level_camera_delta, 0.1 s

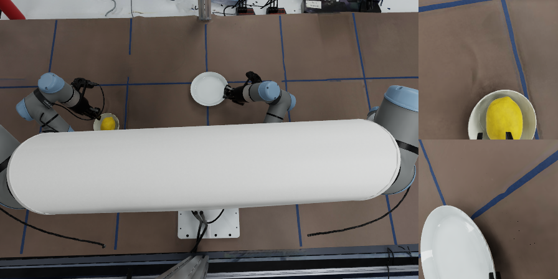R 58 1395 652, -54 79 29, 69 61 -38, 4. L -526 1325 524, 19 98 -5, 95 -19 -23, 30. Camera 1437, -1 95 30, 100 1 0

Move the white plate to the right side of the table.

R501475501500500500496 L500500500500500500499
